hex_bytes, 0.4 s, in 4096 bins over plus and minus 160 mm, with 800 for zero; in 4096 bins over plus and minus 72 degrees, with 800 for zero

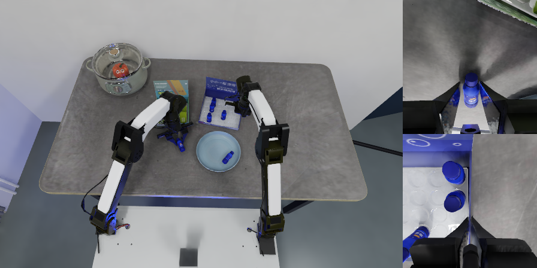R 210 942 615, 5 98 20, 97 0 -24, 2. L -82 967 470, 16 93 -33, 91 -1 41, 27. Camera 981, 2 88 47, 100 -2 0

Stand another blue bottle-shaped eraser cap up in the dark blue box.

800800800800800800FE97EC8007F07FF7F67FDE93
